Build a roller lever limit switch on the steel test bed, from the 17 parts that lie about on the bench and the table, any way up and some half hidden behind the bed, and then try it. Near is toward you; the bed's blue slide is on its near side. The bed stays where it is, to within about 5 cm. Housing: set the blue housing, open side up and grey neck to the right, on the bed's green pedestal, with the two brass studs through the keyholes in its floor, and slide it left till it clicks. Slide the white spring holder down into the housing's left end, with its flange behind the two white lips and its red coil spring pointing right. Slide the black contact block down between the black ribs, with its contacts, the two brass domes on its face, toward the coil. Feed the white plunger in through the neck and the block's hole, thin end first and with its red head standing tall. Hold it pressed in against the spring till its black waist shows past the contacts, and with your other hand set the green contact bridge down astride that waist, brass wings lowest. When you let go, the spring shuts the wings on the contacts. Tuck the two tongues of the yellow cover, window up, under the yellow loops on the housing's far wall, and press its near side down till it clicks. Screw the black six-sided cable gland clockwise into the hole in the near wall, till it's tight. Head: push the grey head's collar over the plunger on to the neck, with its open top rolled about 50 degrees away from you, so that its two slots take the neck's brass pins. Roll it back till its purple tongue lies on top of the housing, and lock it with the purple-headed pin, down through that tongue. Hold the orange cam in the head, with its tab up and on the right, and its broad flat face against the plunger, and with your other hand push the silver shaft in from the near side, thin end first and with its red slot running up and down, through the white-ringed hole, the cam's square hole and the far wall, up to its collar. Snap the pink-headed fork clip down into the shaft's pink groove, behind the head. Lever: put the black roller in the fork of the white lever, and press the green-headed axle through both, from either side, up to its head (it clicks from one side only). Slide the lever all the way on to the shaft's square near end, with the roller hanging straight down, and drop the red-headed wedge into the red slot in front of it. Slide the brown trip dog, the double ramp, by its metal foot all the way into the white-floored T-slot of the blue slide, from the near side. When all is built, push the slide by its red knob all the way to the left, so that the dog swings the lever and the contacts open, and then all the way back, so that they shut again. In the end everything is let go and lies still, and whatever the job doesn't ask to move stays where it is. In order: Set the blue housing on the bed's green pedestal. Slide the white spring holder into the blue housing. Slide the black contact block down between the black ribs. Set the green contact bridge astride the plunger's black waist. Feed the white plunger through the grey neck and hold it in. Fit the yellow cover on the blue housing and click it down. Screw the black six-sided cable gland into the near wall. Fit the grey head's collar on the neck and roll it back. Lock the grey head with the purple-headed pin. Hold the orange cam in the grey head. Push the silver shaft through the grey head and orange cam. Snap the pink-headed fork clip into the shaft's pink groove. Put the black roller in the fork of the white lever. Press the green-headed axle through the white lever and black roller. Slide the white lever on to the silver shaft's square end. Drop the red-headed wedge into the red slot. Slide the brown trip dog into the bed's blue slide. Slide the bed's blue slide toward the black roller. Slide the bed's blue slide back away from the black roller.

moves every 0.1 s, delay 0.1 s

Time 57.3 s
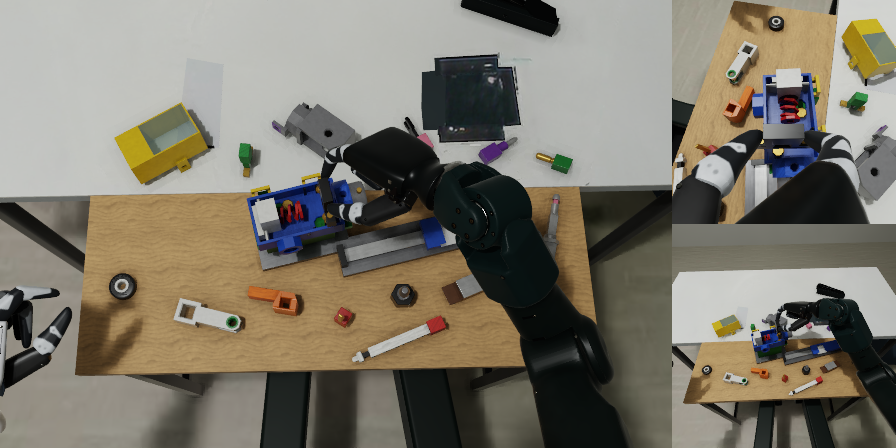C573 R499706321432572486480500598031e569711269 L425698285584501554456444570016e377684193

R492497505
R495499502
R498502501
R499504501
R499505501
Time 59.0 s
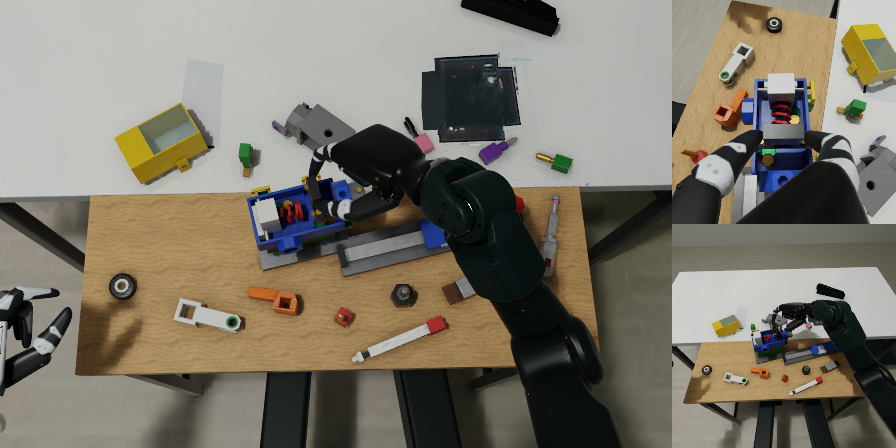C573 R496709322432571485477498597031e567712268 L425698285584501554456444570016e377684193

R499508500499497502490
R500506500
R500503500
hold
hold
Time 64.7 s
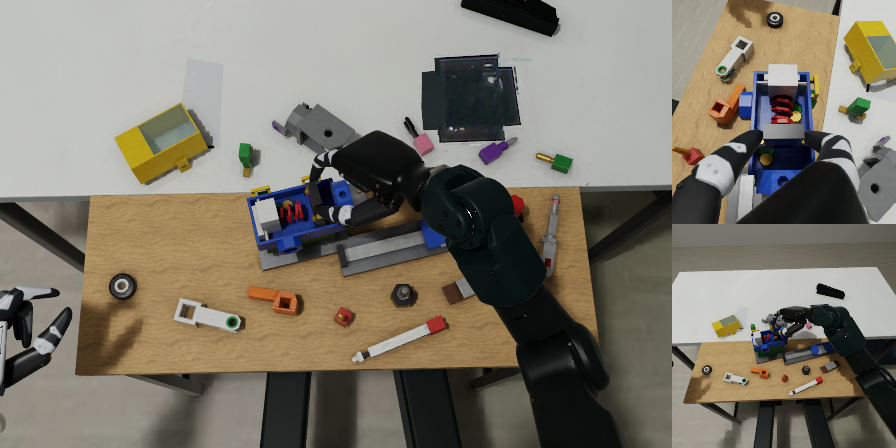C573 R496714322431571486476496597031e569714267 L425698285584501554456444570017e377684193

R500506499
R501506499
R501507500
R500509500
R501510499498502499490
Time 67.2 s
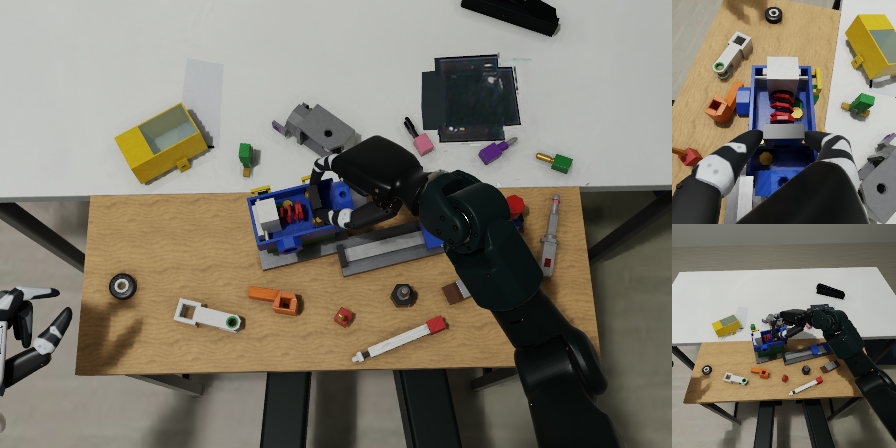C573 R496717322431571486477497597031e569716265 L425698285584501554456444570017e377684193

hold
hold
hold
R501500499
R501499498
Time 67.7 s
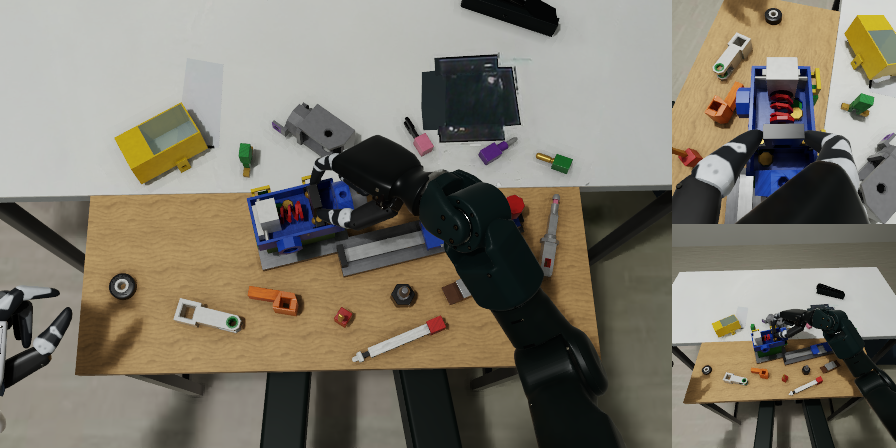C573 R496717322430570486477497597031e569716265 L425698285584501554456444570017e377684193

hold
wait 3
R501502499
R502503499
R502505499
R502507500
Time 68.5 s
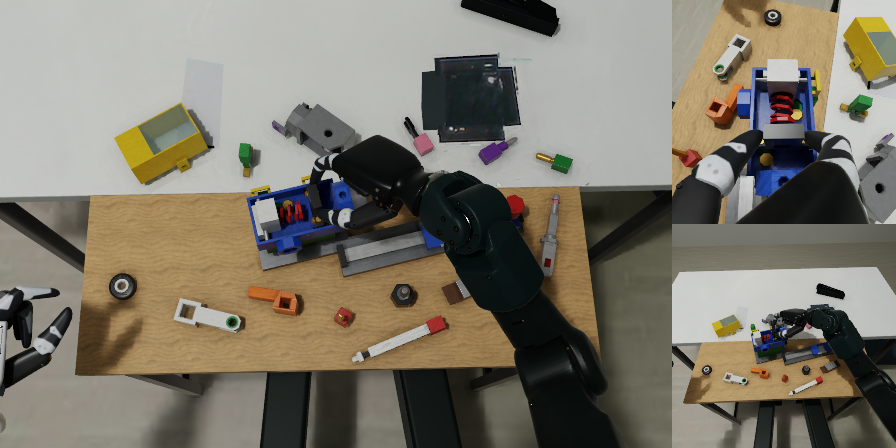C573 R496716322430570487478496597031e569716265 L425698285584501554456444570017e377684193

R501509500
R501509500
R500510500e495507494
R500510500e495507494
R500509499
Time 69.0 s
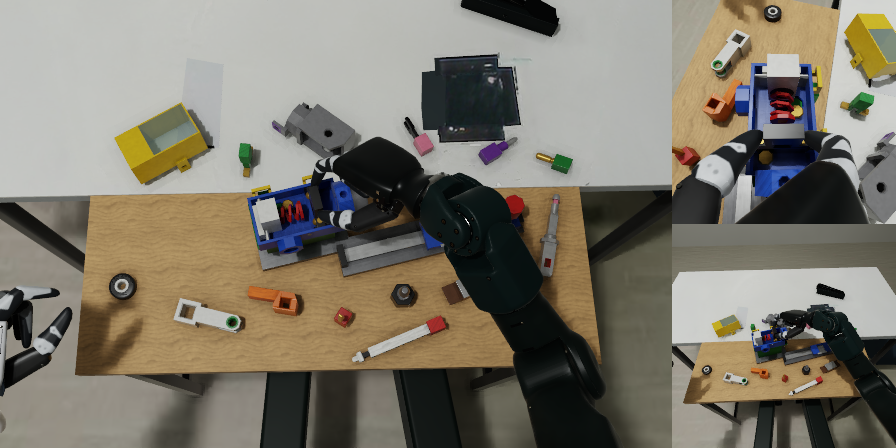C573 R496718322430570487477495597031e568717264 L425698285584501554456444570017e377684193

R500506499
R501506499
R501506499
R501506500
R501506500
R500500500500500500490
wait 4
R500499501
R500499500500500500530
R500499500500500500530
R500499500500500500520
R499497501501500500506
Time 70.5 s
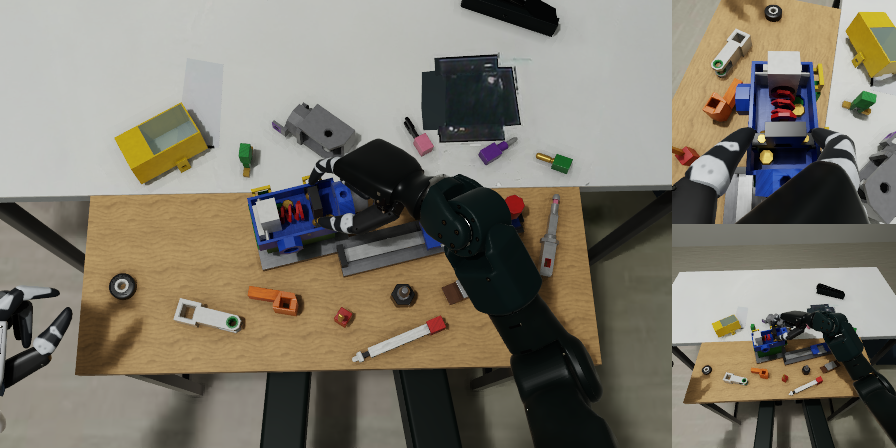C573 R496719322430570487477496597047e568718263 L425698285584501554456444570017e377684193

R499497501
R499497501
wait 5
R509493500501501501500 L505504508495500506523
R518485501502502503500 L510508517491501513523
R529483498505504505500 L514507523491502515513
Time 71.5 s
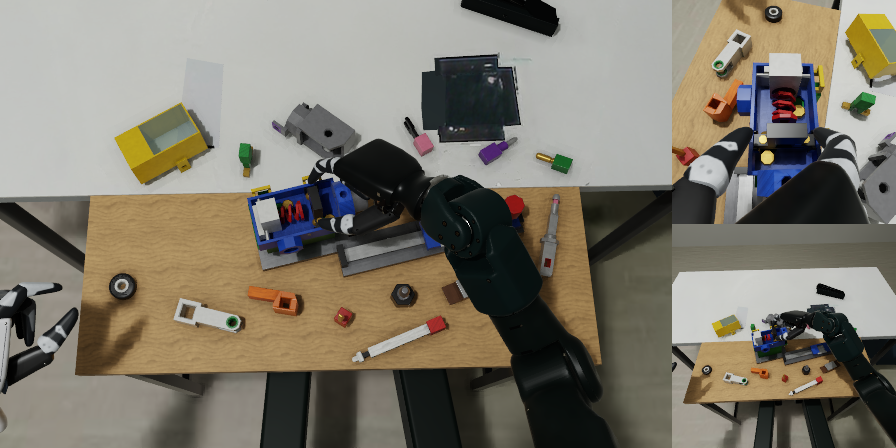C573 R497717322429570488478494597049e569718263 L426701287583508554458445573029e377683194

R537487494507505505500 L516505525493502513500
R536494490506505505500 L516505524494501511500
R537498489505506505500 L517504525494501510500
R538498487505506506500 L518505527494501510500
R539498486506506506500 L519505528494502509500e504516527
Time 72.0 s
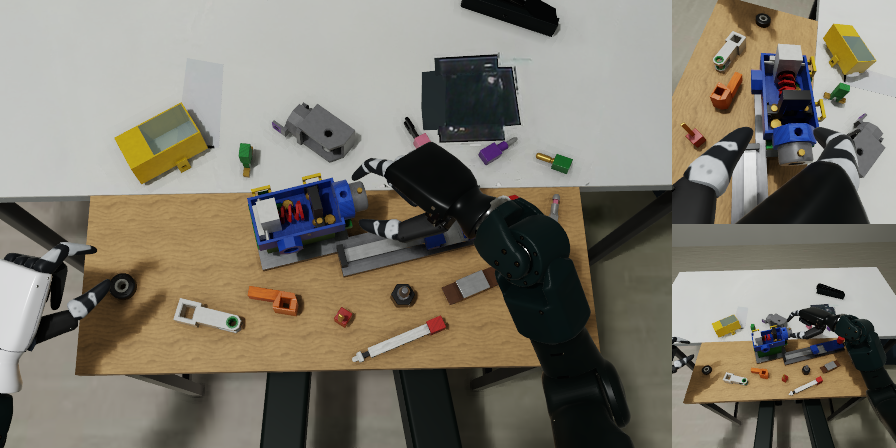C573 R510710319424565500485482597049e577723258 L432706297580533551470448580035e376681203

R540499485506506505500 L520506529495502510500
R539500483505505505500 L520505531496502510500
R539500483505505505500 L521505531495502510500
R539501484506505504500e517515467 L521506532495502510500
R538501483506505504500e516514466 L521506533495501511500
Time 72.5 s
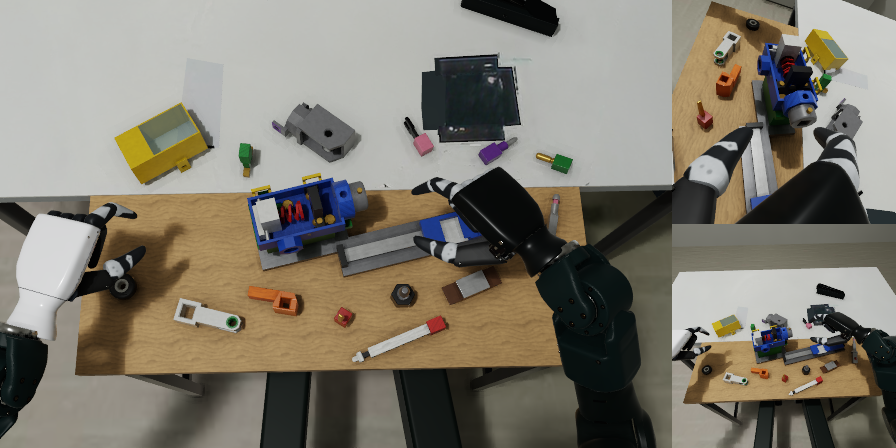C573 R529705312417554516497469595049e588731243 L441713311572555542482456588035e380689219

R535501482505505505500 L521507533495501511500
R536502482504505505500 L522507532495502510500
R537502482505505505500 L523508533494500508500e540552537
R537502482505505504500 L524509532494500507500e538535540
R536502482505505504500 L524509531494501507500
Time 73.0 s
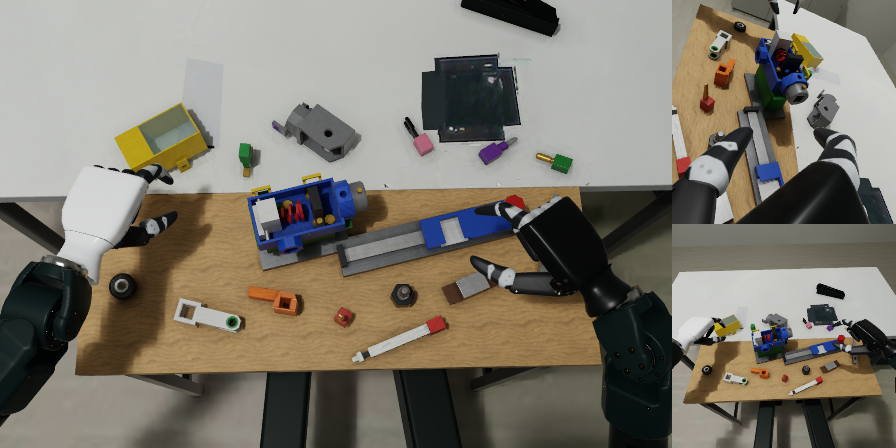C573 R545702305414544527508459591049e594736230 L449720323559573534492463593035e390703235

R537501482505505505500 L522509531494501509500
R536501482505505505500 L520510531494501511500
R536502482505506505500 L521511530493501511500e535503539
R535502482505505505500 L521512528493501511500e538505536
R535503482504505505500 L524513527493501509500
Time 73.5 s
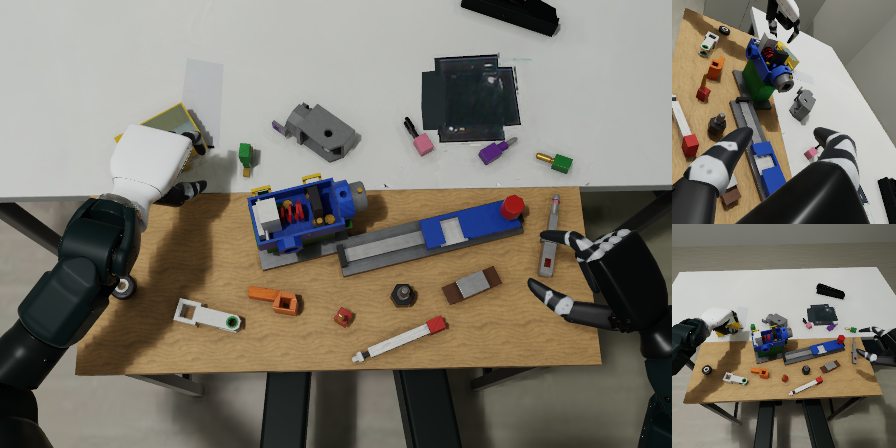C573 R563699296414531540520449583049e599738214 L458729338543587523498475597035e405705255

R536502483505506506500 L520512523494501509500
R533501484505506506500 L515511518495501508500
R527502486504505505500e507498473 L511508514496501507500e528504516
R521502488503503504500e508497478 L508508511496501506500e527508512
R514503493 L509505506497501501500
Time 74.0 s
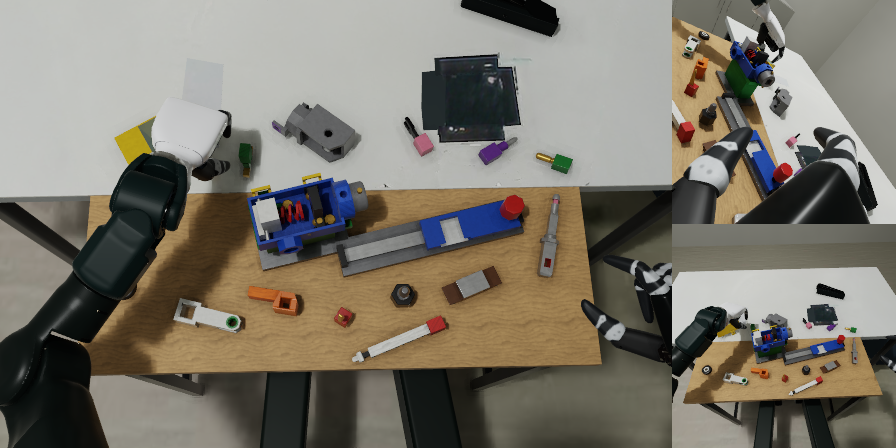C573 R577698290415518550532443576049e601739202 L464735346530594515503483599035e418705266

R512502495502503502500 L505504503499500501500
R512499494504503503500 L501504503
R512499494504503504500 L500505503499500502500e512509501
R509500495503502504500 L502504502e514510501
R508499495503502504500e503498490 L505504500
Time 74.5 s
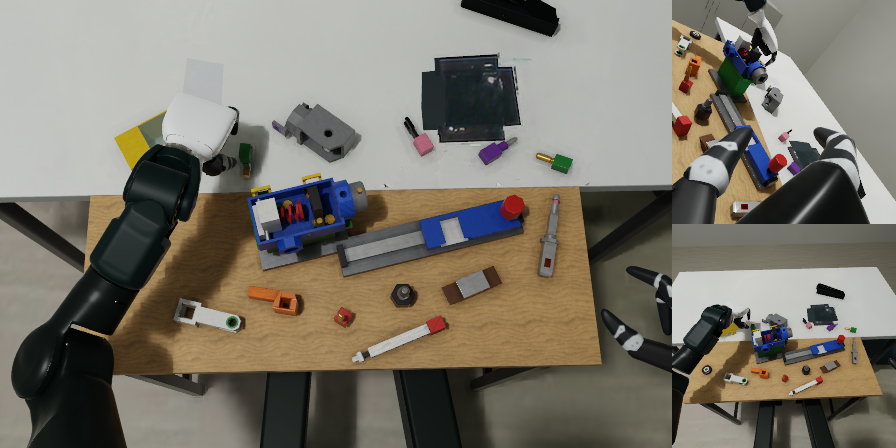C573 R583698287417513554537441571049e601738197 L466737349528595513504486599035e424707268

R508499496503502503500e504497489 L502506500499499501500
R507501495502502502500 L499506501
R508499495502502502500 L501505501499500501500
R505499496 L500503501e510506500
R503500498 Le509506499
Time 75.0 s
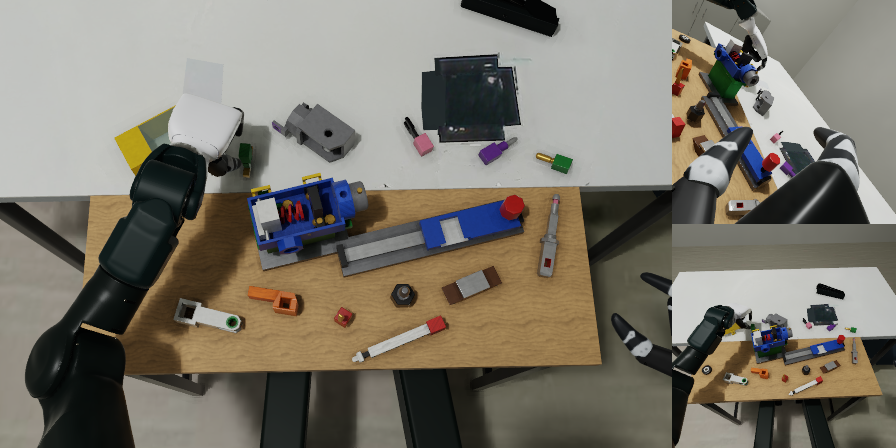C573 R587698285418507557542439568049e601738194 L467739349527596512504487599035e427709268

L503501499
R501498499 L500502499
R501498499 L499501499
R501498499
hold
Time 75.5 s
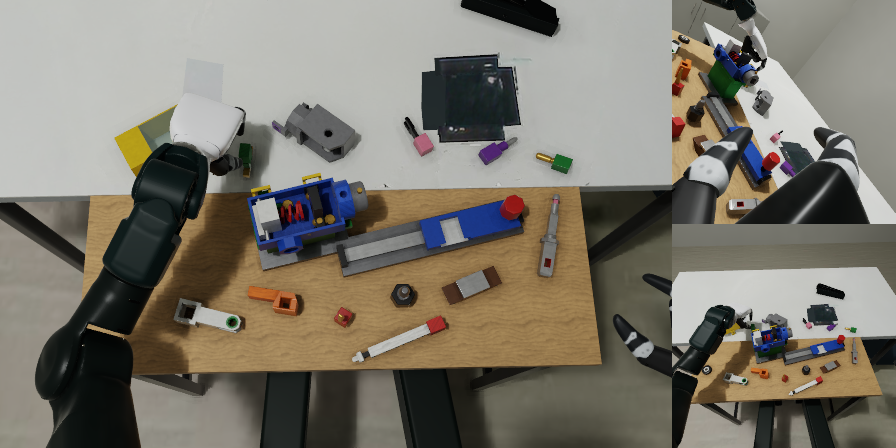C573 R587698285418507557542440568049e601738193 L468739349527596511504487599035e429711267

hold
hold
hold
L502507501
L503512501499501501500
L504513501
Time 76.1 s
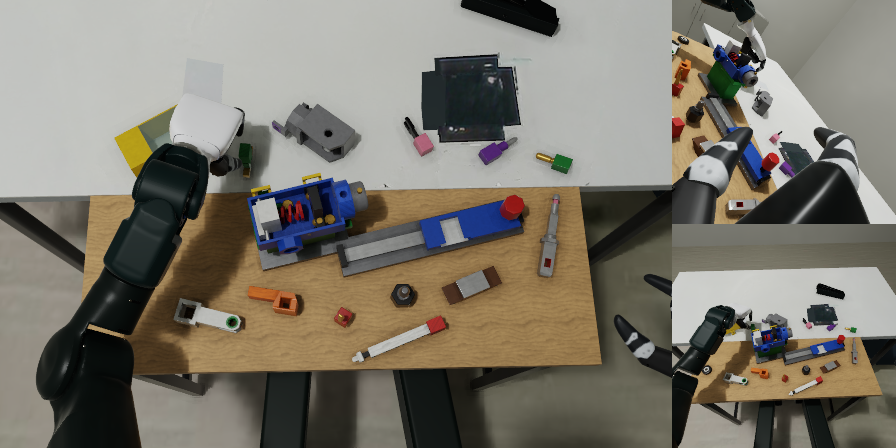C573 R587698285418506557542439567049e601738193 L468739349526596511504487599035e429711267

L504511501
L504509501
L504508501
L503508501e508508498
L502505501e508507498
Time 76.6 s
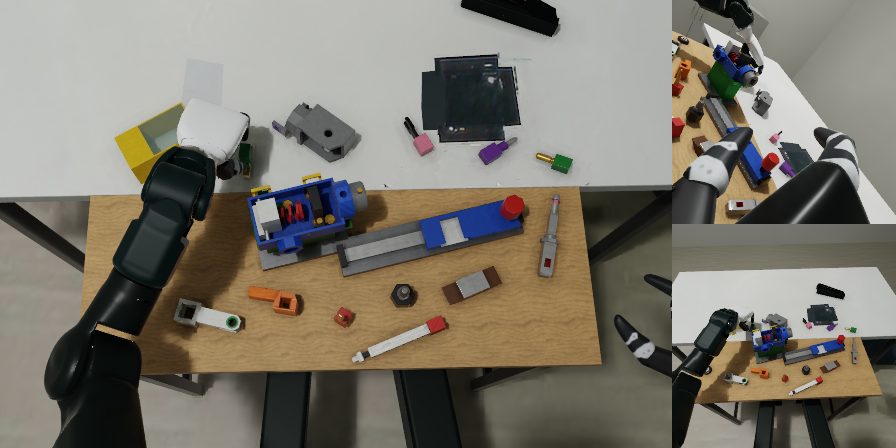C573 R587698285418506557543439567049e601738193 L469745350525596510505488599035e431713267

L504506500
L503506500
L502504501500500500462
L502501501501500500462
L502499501501501500485
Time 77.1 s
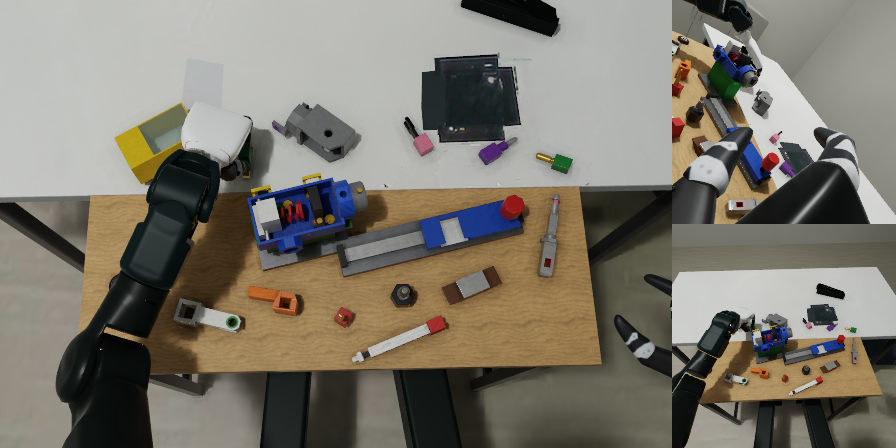C573 R587698285418506557543439567049e601738193 L469747350526596510505489599021e434714266

L501499501501501499484
L501500501500500499484
hold
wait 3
L500487500
L501475499
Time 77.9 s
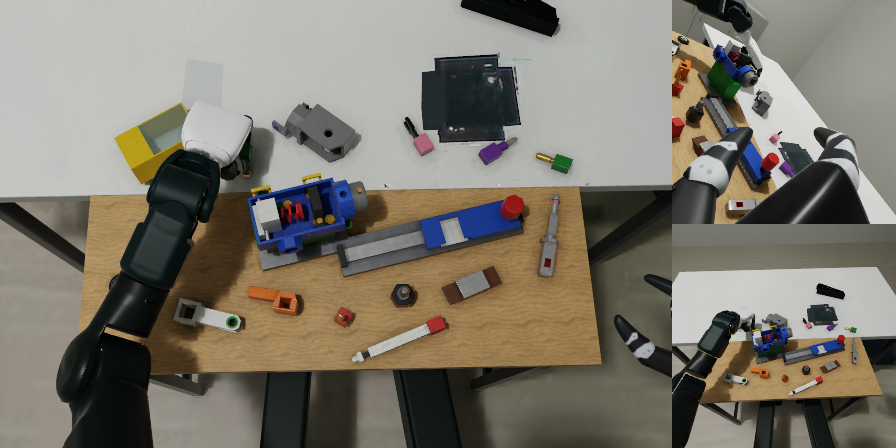C573 R587698285418506557543439567049e601738193 L469747350526596510505489599021e433714266

L491463492501498500490
L480455486502495500490
L471467480502493500490
L470482478502494500490
L469493474501494501490e481512480
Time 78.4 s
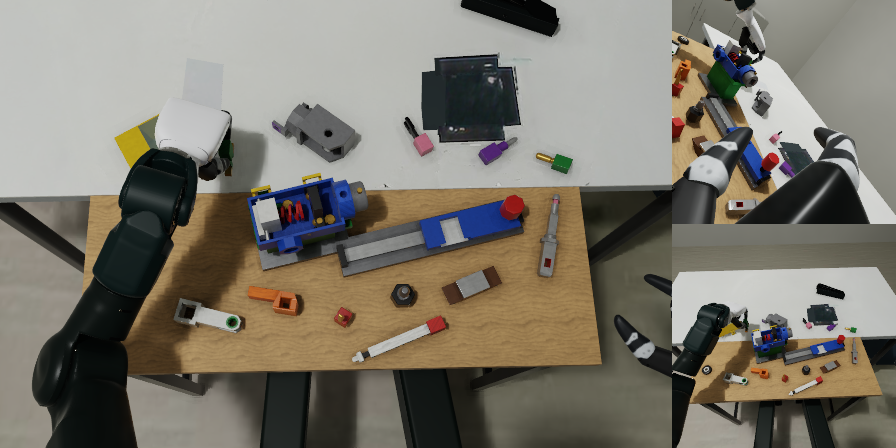C573 R587698285418506557543439567049e601738193 L463732344526596512499488599021e427712265

L478498482500496501490e490511485
L479499482500496500490
L474501478500495500490
L468500475501494501490
L475502482500495501490
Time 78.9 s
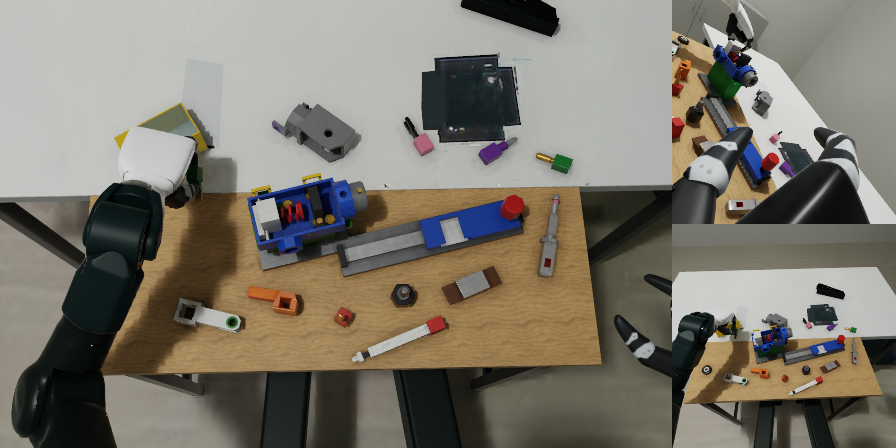C573 R587698285418506557543439567049e601738193 L454731335525596513493488599021e421716259

L477506482500495501490
L474509479500495500490
L472510476500494501490e490515473
L478509482500495501490e496513479
L488512488
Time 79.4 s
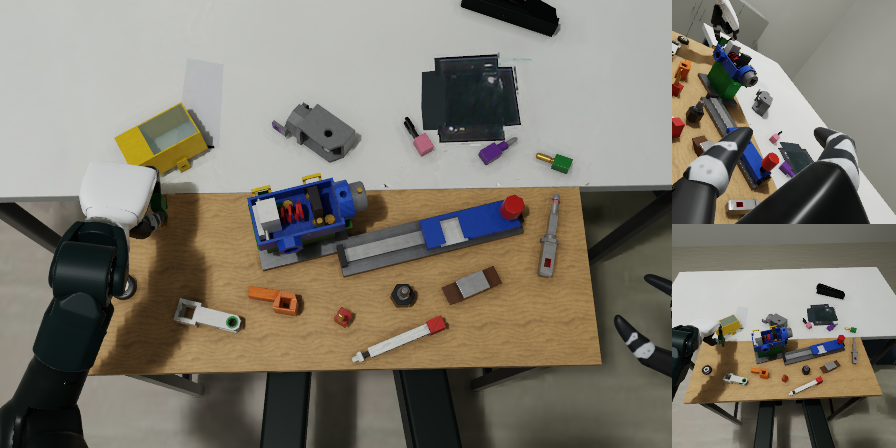C573 R587698285418506557543439567049e601738193 L442734326523596515484488598021e413720249

L493515492500498500490
L493515494
L495513494500498500490
L496509496e508511493
L497507498e510510495
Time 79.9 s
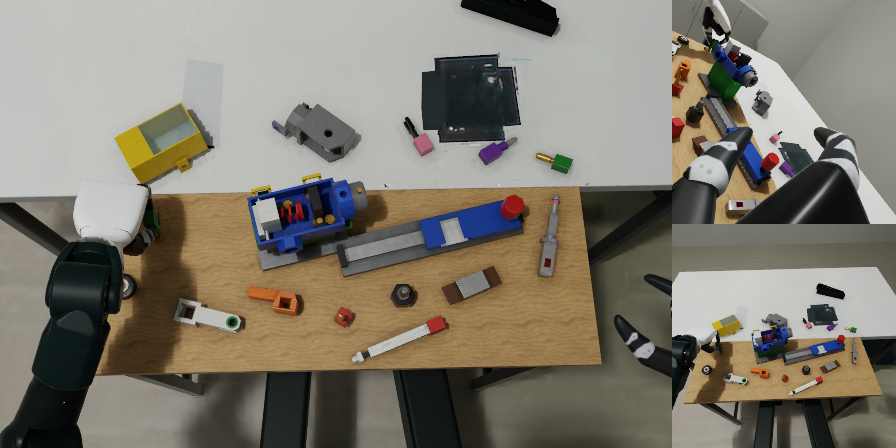C573 R587698285418506557543439567049e601738193 L438740322523596516481489598021e413724242

L500507499
L499508500
L499508500
L499507500
L499505500
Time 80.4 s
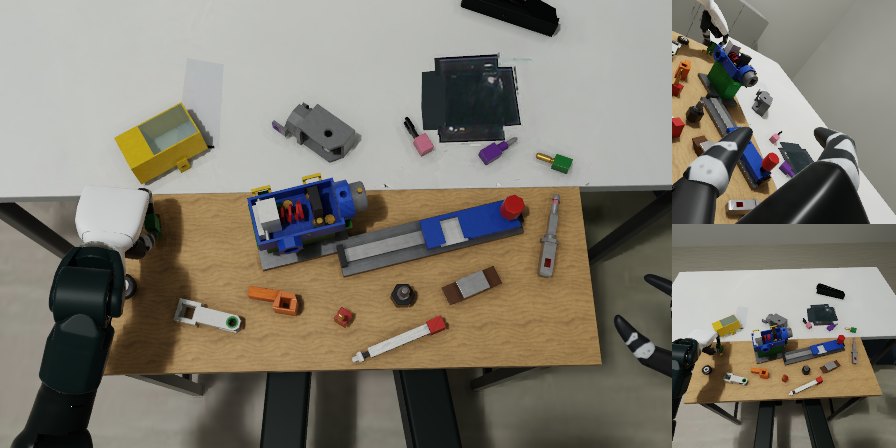C573 R587698285418506557543439567049e601738193 L437744321524596516480488597022e416727240

L499503500
Le505504500
Le505503500
hold
hold
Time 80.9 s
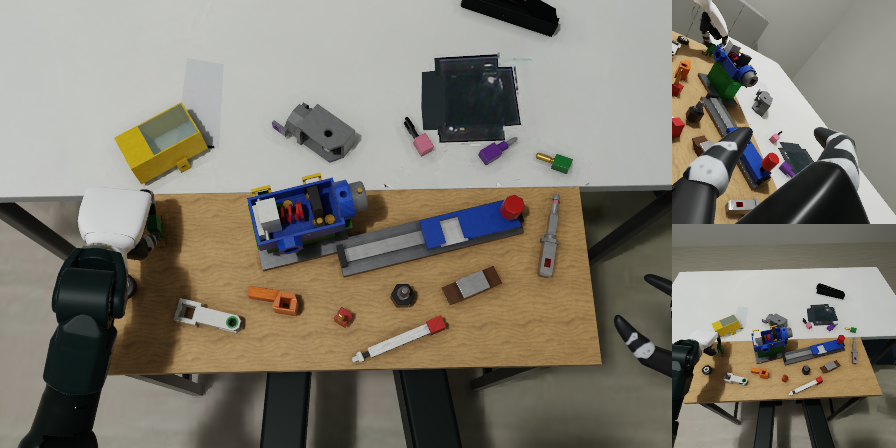C573 R587698285418506557543439567049e601738193 L438745321523596516480488597022e417729240

hold
L499501500
L499503499
L499504499
L499504499
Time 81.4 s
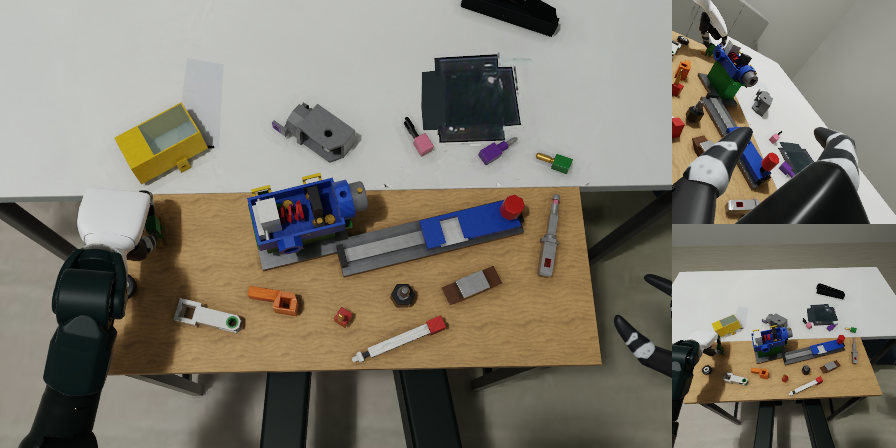C573 R587698285418506557543439567049e601738193 L437746321523596516480488597022e417729239

L500504500
L500504500
L500502500
hold
hold
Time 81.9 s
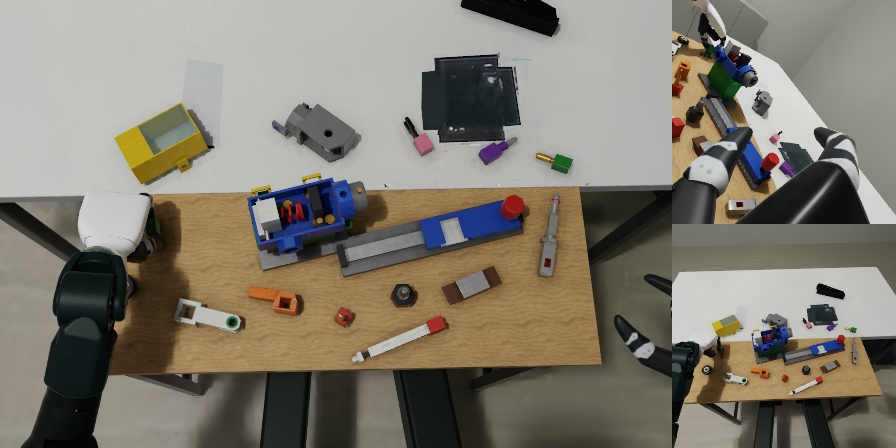C573 R587698285418506557543439567049e601738193 L437747321523596516480488597022e417729238

hold
L501501500501500501523
L501501500501500500523
L501501500500500500517
L501500500500500500505
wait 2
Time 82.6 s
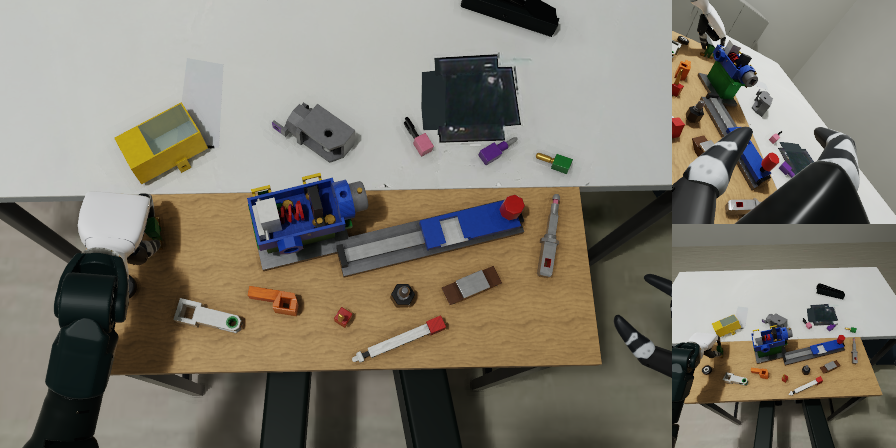C573 R587698285418506557543439567049e601738193 L437747321522596517480488597033e417730238

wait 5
L497488498
L494476496
L492477497505502492500
L490483499509504486500
L485494496509503484505
L483500493508502484505
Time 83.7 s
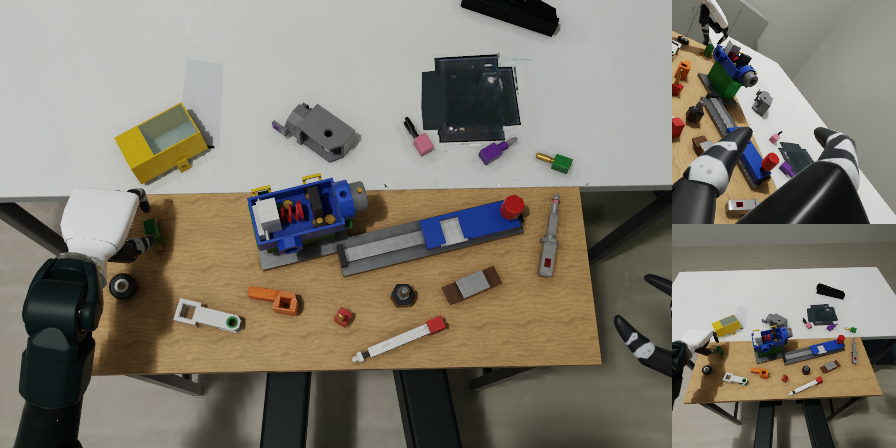C573 R587698285418506557543439567050e601738193 L436739320537590523483482597033e414729235

L484502493508502483500
L485503494508503483500
L485504495507502483500
L486504495507502483500
L492506498505502488500e492498486
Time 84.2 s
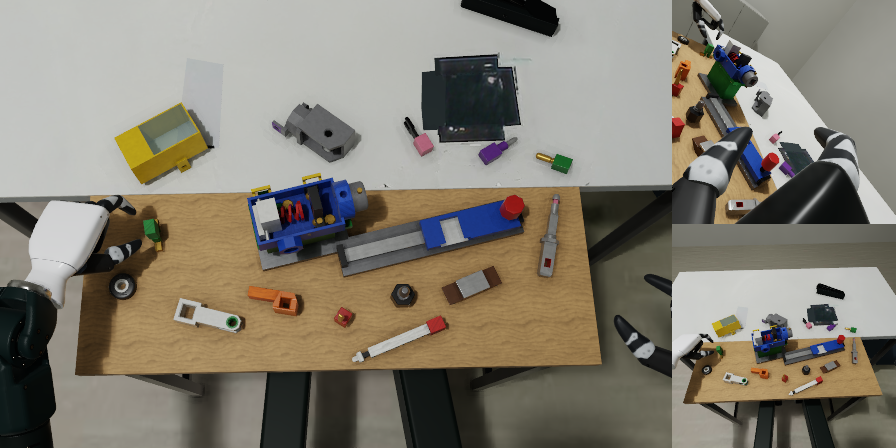C573 R587698285418506557543439567050e601738193 L433737319561573531483473595034e411731225

L497509500503501493500e492496491
L502509500502501496500
L502506500501501497500
L500503499
hold
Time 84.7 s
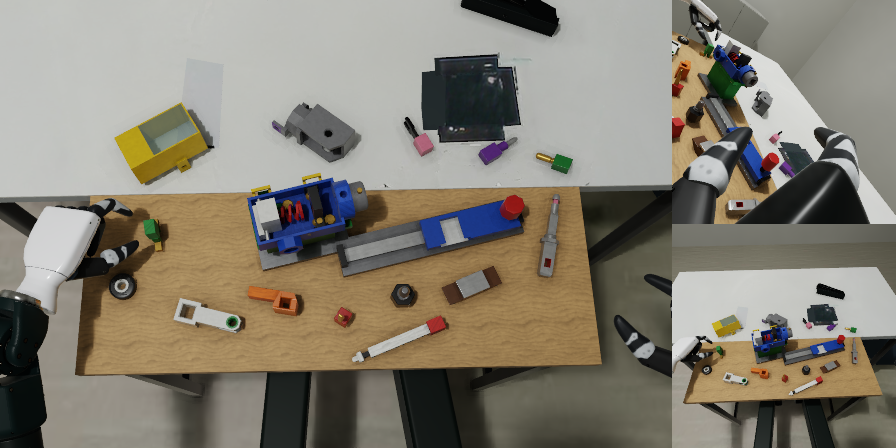C573 R587698285418506557543439567050e601738193 L431740319571562534481469593034e410731221

hold
hold
L506503501500499499500
L509507502
L510509501
L508507502e497499498
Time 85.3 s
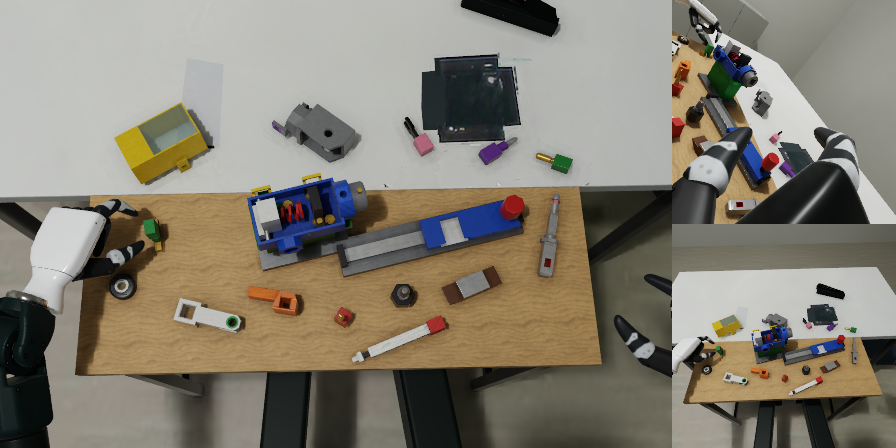C573 R587698285418506557543439567050e601738193 L433741319572560535480470593034e411732221

L505506503e494496498
L505506502
L504505503
L502503502
L502503502
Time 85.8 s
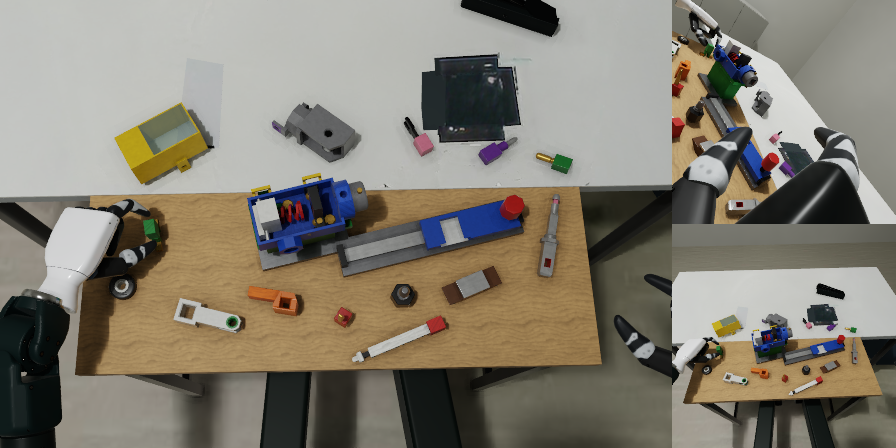C573 R587698285418506557543439567050e601738193 L436744320572560535481470593034e411732221

L502503503e495496500
L502503503500499500462e494496500
L500502501499500501462
L498500501500499501483
L498499501500499500483
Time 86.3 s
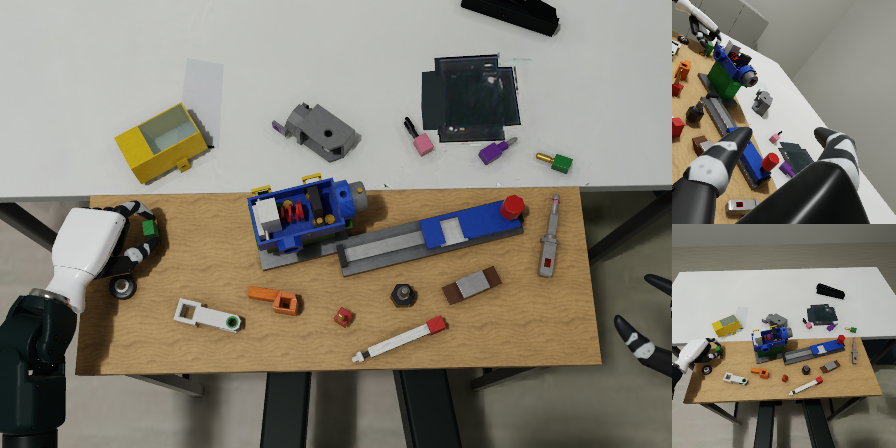C573 R587698285418506557543439567050e601738193 L438745320572561535480470593022e410731221

L499499501500500500483
hold
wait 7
R494505501496497494484 L500489499
R489509501493494488484 L500478499
R485512501492493485493 L497467500
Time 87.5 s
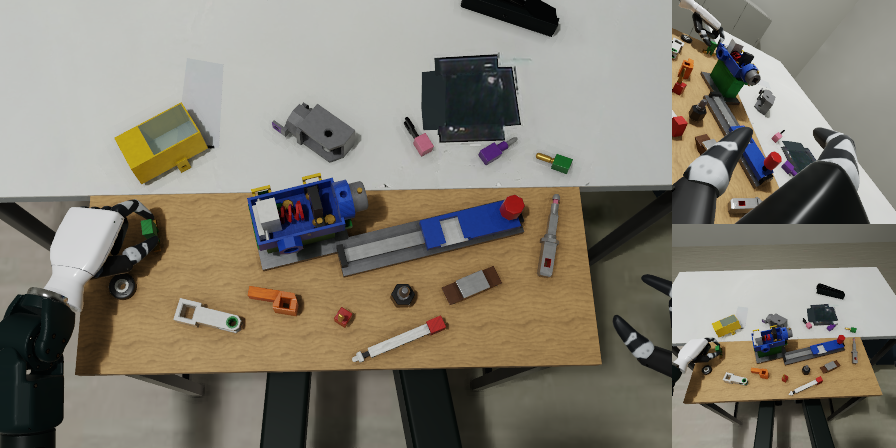C573 R586699285417510555539440570044e602737193 L437744320572561534480472594022e409730221

R484513501492493485500 L493461502
R485512501494494488500e521487501 L492466502502499501490
R485512501495495489500e520488502 L488467502
R485513501494495488500 L485467500502499500490
R485513501494495488500 L481466501
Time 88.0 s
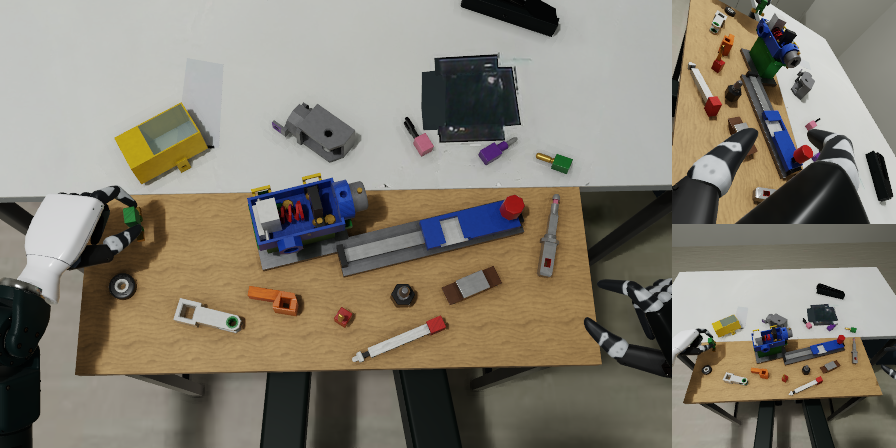C573 R578706285417534544519444580039e611733194 L434728320572560535480471593022e404725224

R483514502494495488500 L479466501
R481514502494495488500 L478466501502498501490
R481513502495495489500e513491512 L478467501502498501490
R479514503495494489500e513490515 L478468500502498501490
R479517503494493486500 L477468501
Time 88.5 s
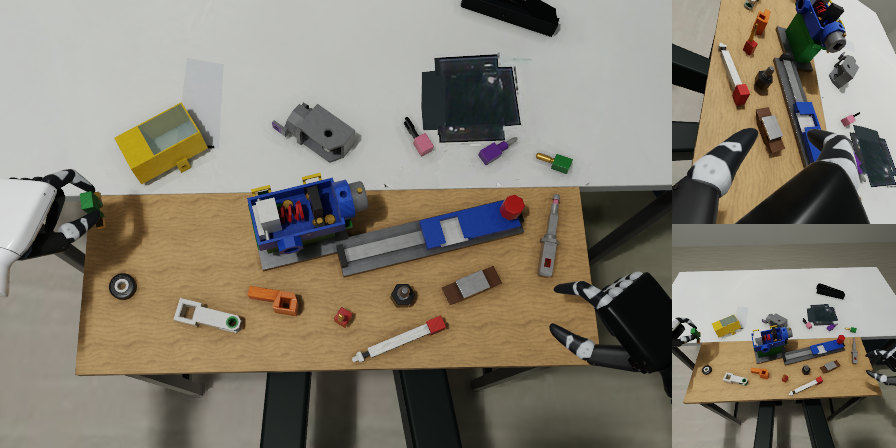C573 R568715286421553531503452588039e615730199 L425713320571560537478468592022e397718226

R484511503496495489500 L481475501502498500490
R481511503496495489500 L489487501
R476519503493494487500 L497497500
R481512503496494491500
R482508505497495491500
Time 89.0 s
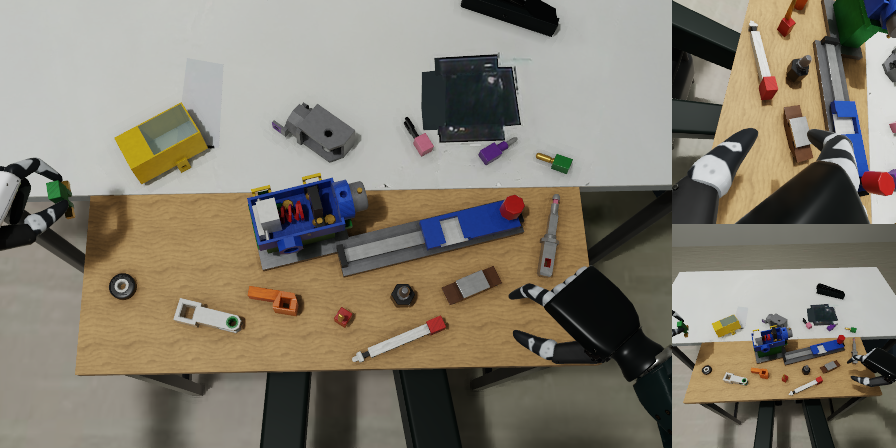C573 R558725286431571516485465593039e617728207 L419705321570559540476466591022e393713226

R478517504494494487500
R480511503496494491500
R481508506498495492500
R480516505495495489500
R480514503495495492500
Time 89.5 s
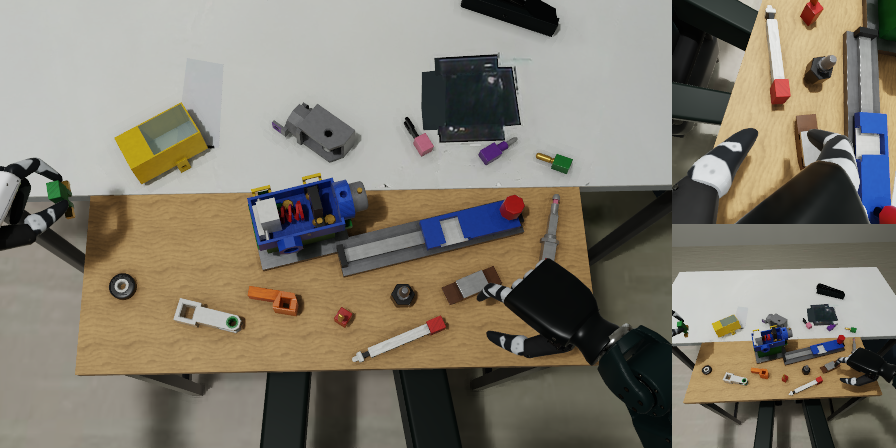C573 R550734286445583502472479594039e615727218 L419705321570559540476466591022e393713226

R484507506498496494500
R487509504497497493500
R487510502497496494500
R489506504498497495500
R493504503499498496500e500494513
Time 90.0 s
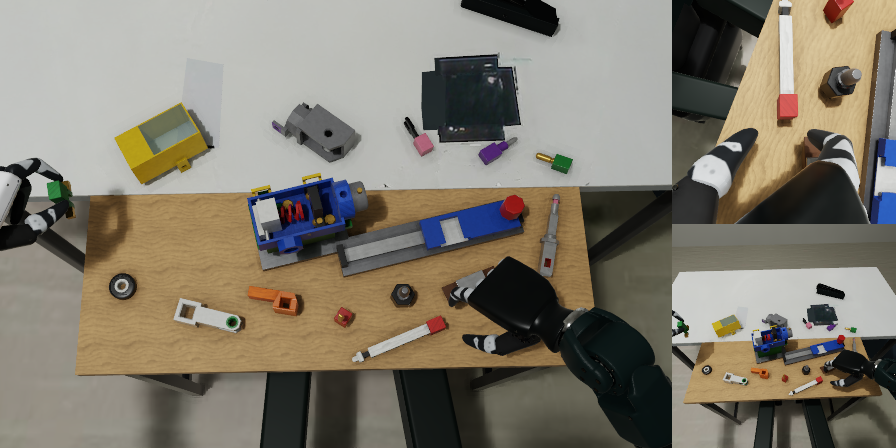C573 R544740286454589493464489593039e611728226 L419705321570559540476466591022e393713226

R494503502e502494509
R497503503500500498500
R499505503
R497506501499499498500
R497507500
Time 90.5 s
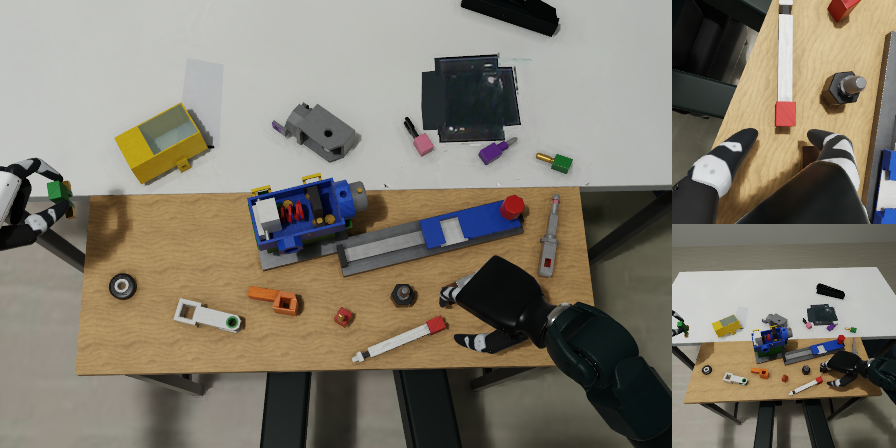C573 R541744287458590490462493592039e610726230 L419705321570559540476466591022e393713226

R497504501
R498502501
Re503497503
Re503496503
R501499501
